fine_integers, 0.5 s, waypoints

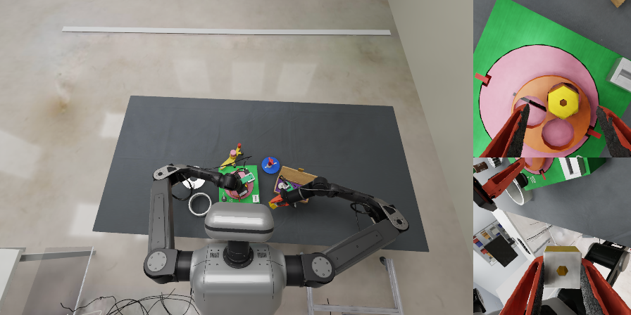R 253 -165 195, -21 73 -65, -35 -68 -64, 29. L 356 -13 113, 18 -29 -94, -87 -50 -1, 60. Camera 78 5 1225, 37 1 -93, 3 -100 0
25280,-16532,19476,-22980,3199,4314,2907,35585,-1279,11263,25430,-14759,4566,5961

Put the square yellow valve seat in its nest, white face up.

27860,-25684,10117,-28266,2965,684,2235,35585,-1285,11261,25434,-14758,4567,5972
